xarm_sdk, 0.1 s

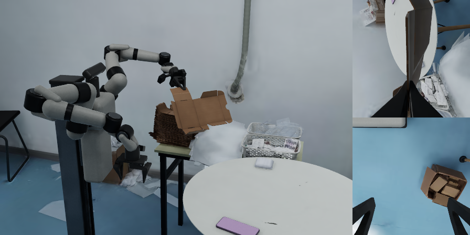R 318 -328 125, -4 3 -100, 100 1 -4, 89. L 398 293 319, 55 -65 -53, -34 40 -85, 2. Base. Camera 764 -1602 865, -20 92 -34, 98 21 0
right.set_servo_cartesian([318.2, -328.1, 124.6, -177.8, -1.5, 90.5])
right.set_gripper_position(840)
left.set_servo_cartesian([397.6, 293.2, 318.8, -121.8, 0.0, -139.6])
left.set_gripper_position(15)
base.move(0.0, 0.0, 0.0)

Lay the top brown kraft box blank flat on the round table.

right.set_servo_cartesian([318.3, -328.0, 124.5, -177.8, -1.5, 90.6])
left.set_servo_cartesian([397.4, 293.2, 318.7, -121.7, 0.0, -139.7])
left.set_gripper_position(0)
base.move(9.3, 3.7, -0.6)
